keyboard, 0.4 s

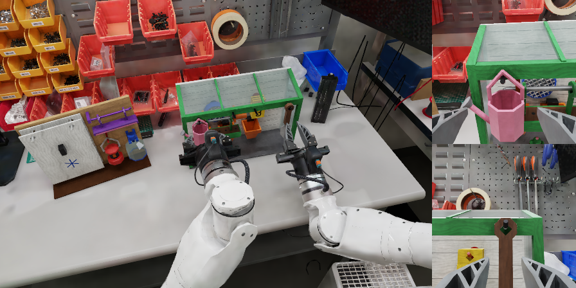R 200 599 623, -19 -35 92, 98 0 21, 27. L -53 563 554, -22 26 94, 98 5 22, 58. Camera 774, -3 73 69, 100 3 0

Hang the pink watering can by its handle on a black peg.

R> d2 f4 s11
